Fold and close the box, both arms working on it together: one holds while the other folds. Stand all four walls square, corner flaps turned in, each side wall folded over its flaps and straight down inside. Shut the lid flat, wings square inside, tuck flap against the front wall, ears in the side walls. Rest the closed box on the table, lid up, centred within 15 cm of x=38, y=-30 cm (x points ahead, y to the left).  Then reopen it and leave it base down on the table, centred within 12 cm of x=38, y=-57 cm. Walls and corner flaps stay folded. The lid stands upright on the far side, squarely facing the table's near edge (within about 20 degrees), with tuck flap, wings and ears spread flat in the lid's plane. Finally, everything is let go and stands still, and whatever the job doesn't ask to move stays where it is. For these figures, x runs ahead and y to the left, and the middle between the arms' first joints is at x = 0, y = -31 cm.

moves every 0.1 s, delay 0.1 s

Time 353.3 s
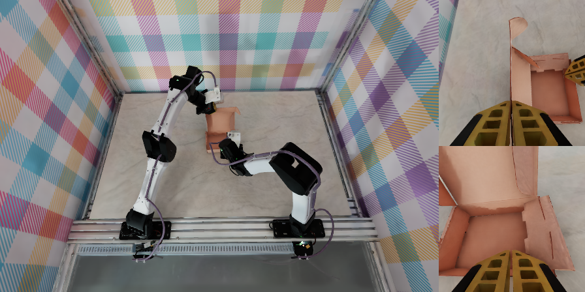C559 R508728389484558580599515509000 L494701417560579513506511401001

R498488504
R499482504
R503482508498500498515
R508482511496500497515
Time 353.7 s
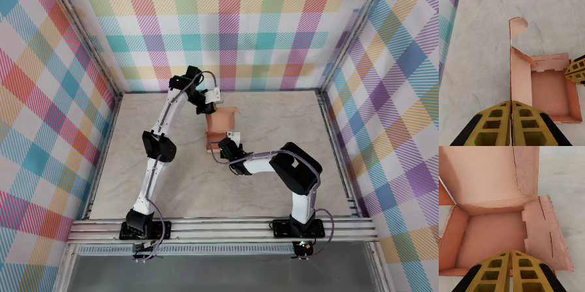C559 R508728389485560579599513509002 L494701417560579513506511401001

R513481514495500495527
R515481516495500495515
R513479515495499495523
R514478516495499494515 L500501498
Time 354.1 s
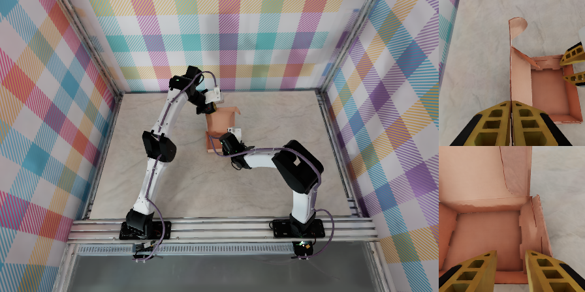C559 R511729391489569572599507509036 L494700418560579513506512401001

R519478519496501493523 L499502498
R524480520496502491516 L499502497
R519482516499502494509 L499502497
R506487513500500497500 L499502497
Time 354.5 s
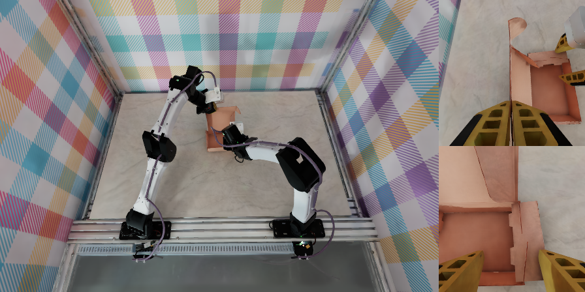C559 R517728394495575566600500507059 L495700418561578514506512401001

R496489512 L499502498
R491488514504499502500 L499501498
R490486516505499504500
R488484518506499505500
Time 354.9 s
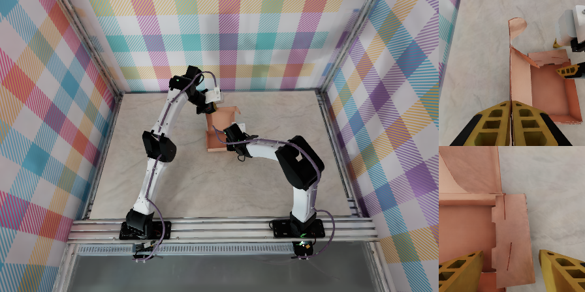C559 R520732394500579562600495507059 L495700418561578513506512401001

R488485518506499505500
R489486517506499505500
R490485516506499505500
R491484515506499505500
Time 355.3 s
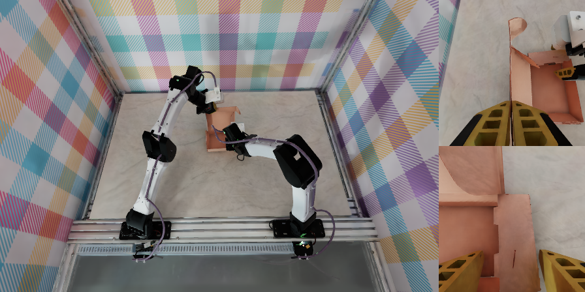C559 R519733395499579561600495507059 L495701418560578513506512401001

R491483514506499505500
R491481515507499504500
R491481515507499504500
R491481515507499504500
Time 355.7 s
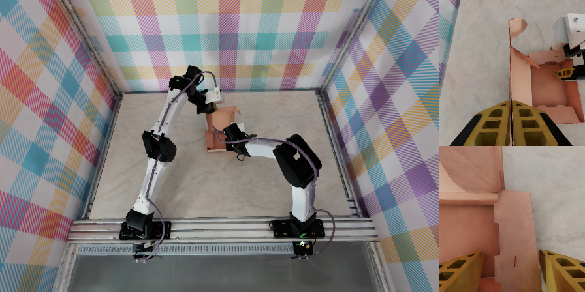C559 R519733394499580561600495508059 L495701418560579513506512401001

R491481514507500505500
R492483513506500504500
R494487509505500504500
R496490506504500503500
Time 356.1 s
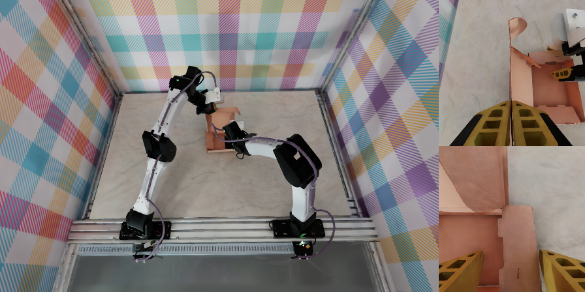C559 R518730397497577563600497508059 L494701417560579512506511401001

R498493503503500502500
R499495502
R500496500
R500497499 L501499502
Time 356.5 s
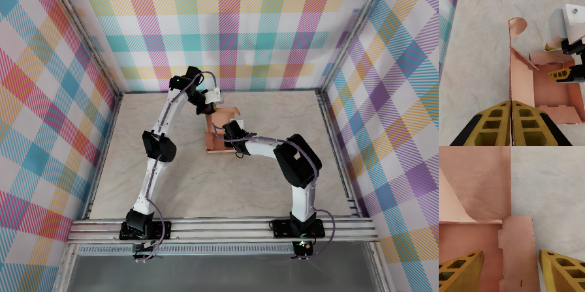C559 R517729398496576565600499508059 L494701417560579512506510401001

R501498499 L501498502
R501498499 L501498502
R501498499 L501498502
R501498499 L501498502
R501498499 L501498502
R501498499 L501498502
R501499499 L501498502
R501498499 L501498501
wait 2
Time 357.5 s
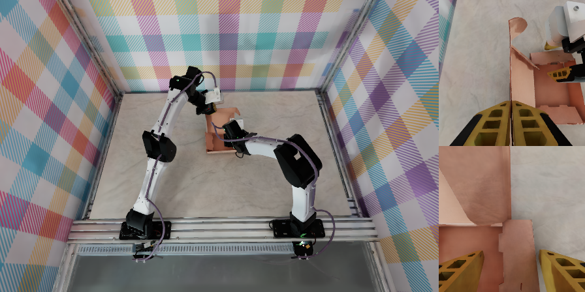C559 R517729399495575565600499508059 L494701417560579512506510401001

R501502498
R501503498
R501503498
R502495497
R503488497
R503480496
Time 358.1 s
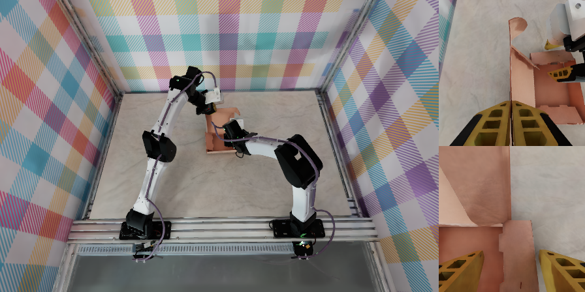C559 R517727398495575566600499508059 L494701417560579512506510401001

R503477495
R494484484
R484491474500500499500
R484495476
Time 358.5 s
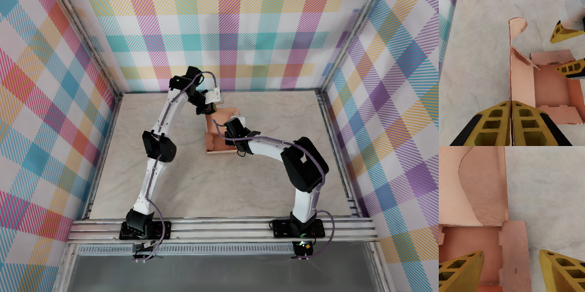C559 R517722396495575566600500509059 L494701417560579512506510401001

R482500470501501498492
R486503467501503498492
R493504474501505497495
R489502471502504498495
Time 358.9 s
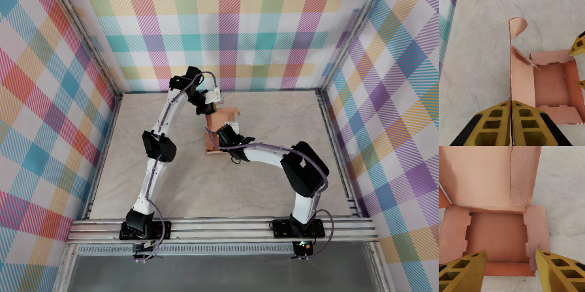C559 R509721387491574567599500513052 L494701417560579512506510401001

R488500470503505498495
R493501475502505498500
R494512478502505498500
R498523483501506497500
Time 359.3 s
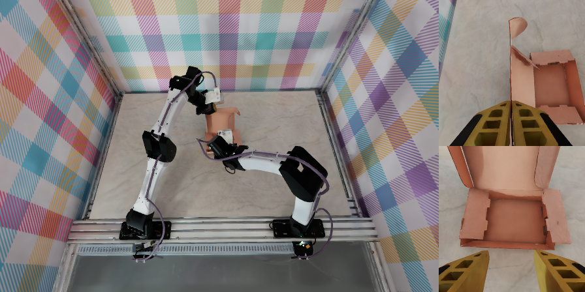C559 R502721378490573568599501514048 L494701417560579512506510401001

R502522488501506497500
R498526497501505498500
R497531504501504498500
R498535506501504497500
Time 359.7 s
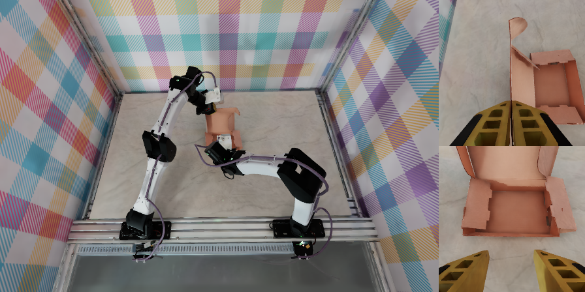C559 R502724375491572569599501512047 L494701417560579512506510401001

R500530509501503497500
R501522512501503497500
R501516512501503497500
R502514512501503497500
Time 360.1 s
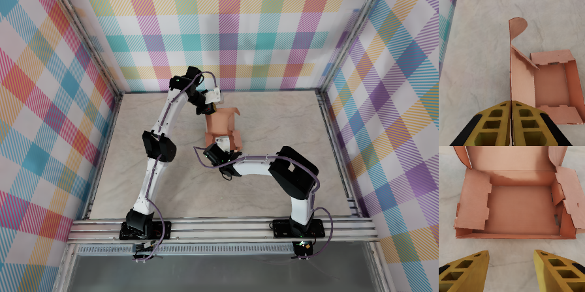C559 R500729376491572569599501511047 L494701417560579512506510401001

R501512513501502497500
R499510514501502497500
R497509515501501497500
R496509515
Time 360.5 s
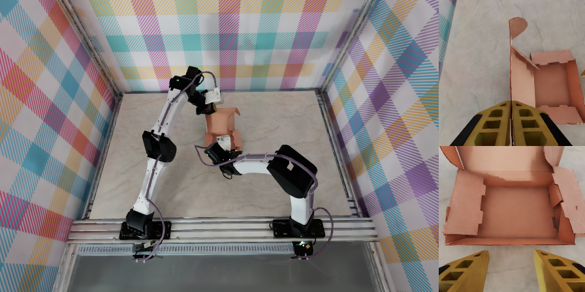C559 R502730378493572569600500510047 L494701417560579512506510401001

R496509515
R496509512
R496510509
R496510506
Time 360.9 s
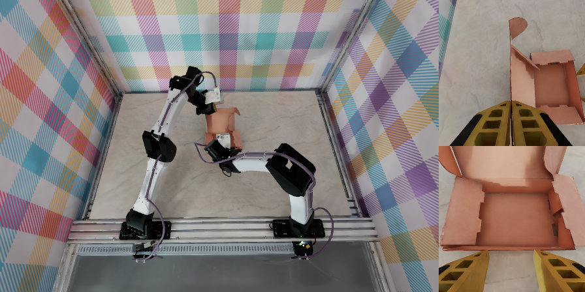C559 R502730381494572569600500510047 L494701417560579512506510401001

R496510506
R496510506
R496510506
R497509504
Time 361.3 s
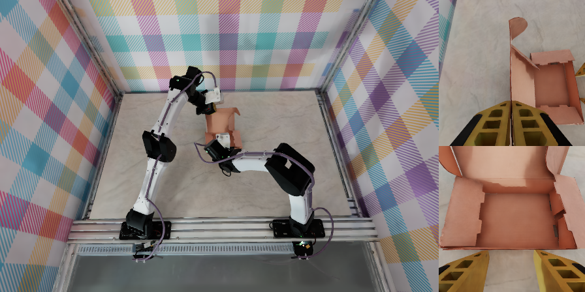C559 R501731382494572569600499510047 L494701417560579512506510401001

R499505503
R499501502
R499498502
R500499502
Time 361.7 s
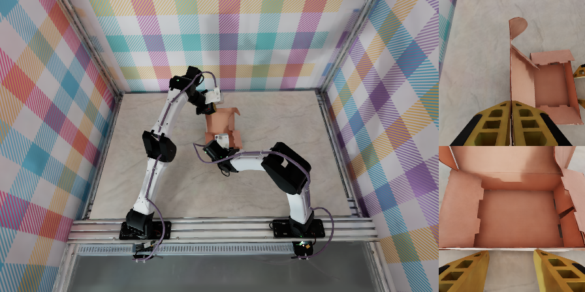C559 R500733382495572569599498510047 L494701417560579512506510401001

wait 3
R502496494500502500500
R503493486
R496486485
R492479486
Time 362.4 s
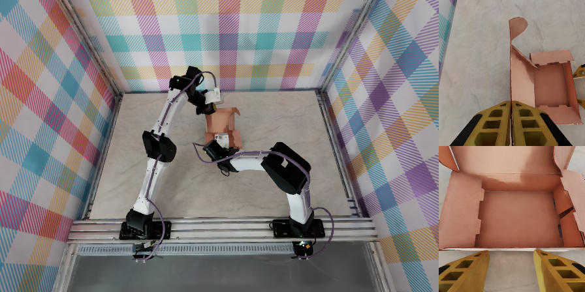C559 R500733382495572569600498509047 L494701417560579512506511401001

R486472486
R484468488
R483476498
R480486507498502498500
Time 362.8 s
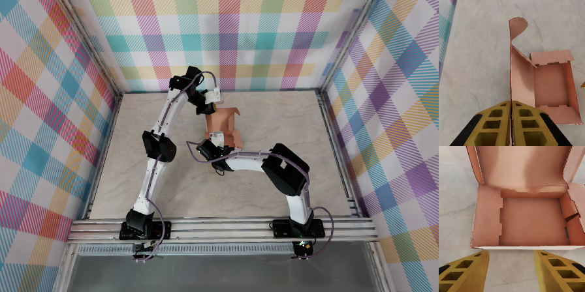C559 R494725381493571570600500509047 L494701417560579512506511401001

R487496507497502497500
R488509507496501495500
R492514506495501493500
R488510509495501494500
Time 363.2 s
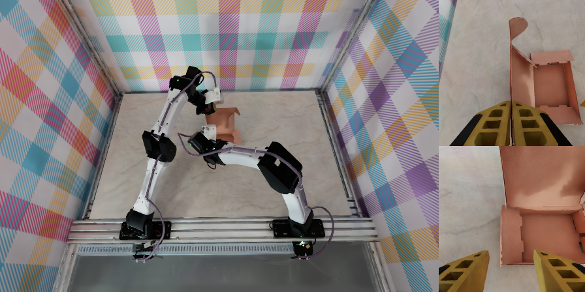C559 R485721387492569572600502509047 L494701417560579512506511401001

R494511509495501495500
R502514506495500495500
R509517504494500494500
R509517501494500495500
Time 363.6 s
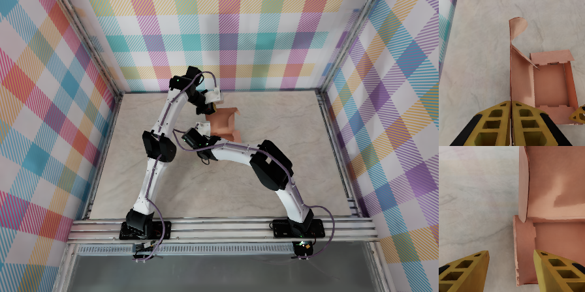C559 R480722392493569572600502508047 L494701417560579512506511401001

R506514499494499496500
R503513497494498496500
R502513498494498497500
R502515499494498497500
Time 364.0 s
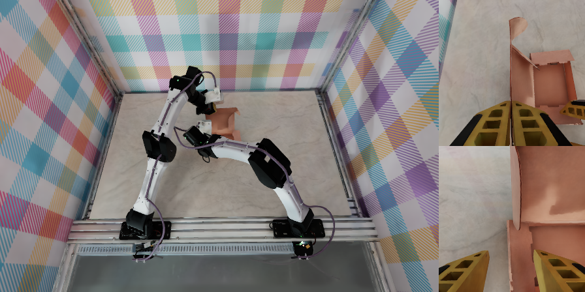C559 R481723395495570572600501506047 L494701417560579512506511401001

R503516499493498497500
R502515498493497497500
R501513495494497497500
R501512492494497497500
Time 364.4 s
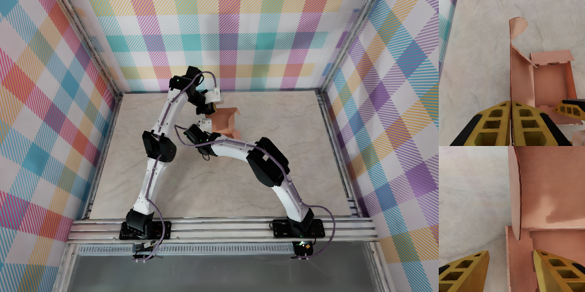C559 R482725398496570571600500505047 L494701417560579512506511401001

R501511490494497497500
R501511490494497498500
R501510490494497498500
R501511490494498498500
R501510491495498497500
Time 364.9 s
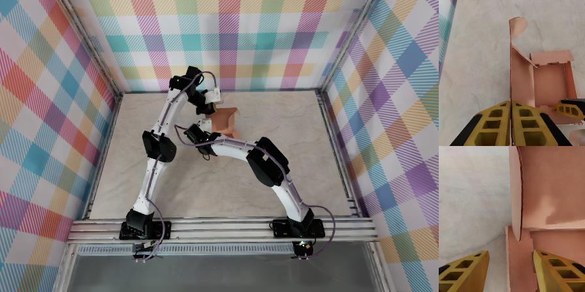C559 R482725397495571570600500506047 L494701417560579512506511401001

R501508493496499498500
R501505496
R500502498
hold
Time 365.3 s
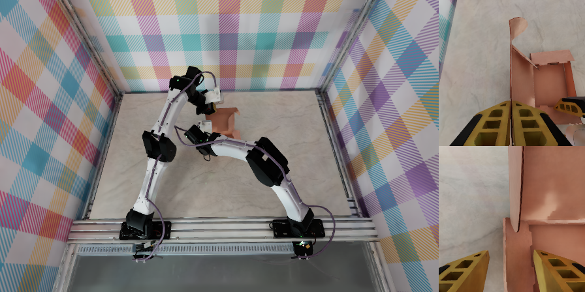C559 R483728395496574567600498508047 L494701417560579512506511401001

hold
R500498501
R500498501
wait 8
R499503501501500500494
R498507501501500500494
R497509501
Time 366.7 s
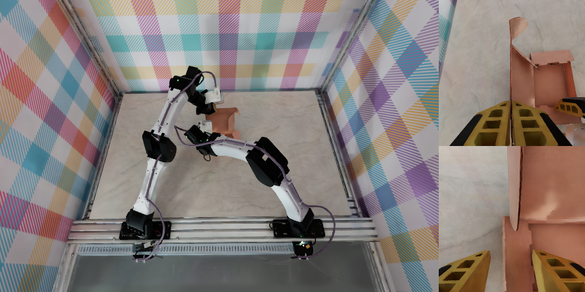C559 R483728395497574567600498508043 L494701417560579512506511401001

R498512501501501500491
R497512501501501500491
R497511501501500501495
R496508502502500501489
